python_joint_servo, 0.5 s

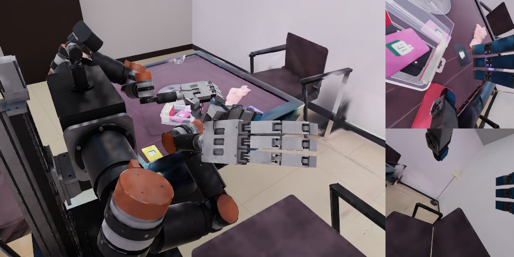R joints 154 -98 31 106 -101 -115 -113, 369 -449 351, 93 1 -36, 0 100 2, 140, tips -102 -34 150, -163 -199 128, -134 -218 126, -105 -236 123. L joints -146 -96 -23 97 29 -74 130, 513 77 53, 18 15 -97, 94 26 22, 65, tips -102 58 140, -113 137 142, -86 154 141, -54 161 136. Camera -92 -880 768, 40 72 -57, 88 -48 0
right.servo_j([2.695, -1.712, 0.533, 1.844, -1.766, -2.002, -1.976])
right.gripper.move(0.140)
right.move_thumb(-0.102, -0.034, 0.150)
right.move_index(-0.163, -0.199, 0.128)
right.move_middle(-0.134, -0.218, 0.126)
right.move_ring(-0.105, -0.236, 0.123)
left.servo_j([-2.541, -1.667, -0.408, 1.701, 0.512, -1.294, 2.272])
left.gripper.move(0.065)
left.move_thumb(-0.102, 0.058, 0.140)
left.move_index(-0.113, 0.137, 0.142)
left.move_middle(-0.086, 0.154, 0.141)
left.move_ring(-0.054, 0.161, 0.136)

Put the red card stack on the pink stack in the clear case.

right.move_ring(-0.105, -0.237, 0.123)
left.servo_j([-2.812, -1.271, -0.363, 1.683, -0.414, -0.509, 2.528])
left.gripper.move(0.069)
left.move_index(-0.114, 0.138, 0.143)
left.move_middle(-0.087, 0.155, 0.141)
left.move_ring(-0.055, 0.164, 0.136)
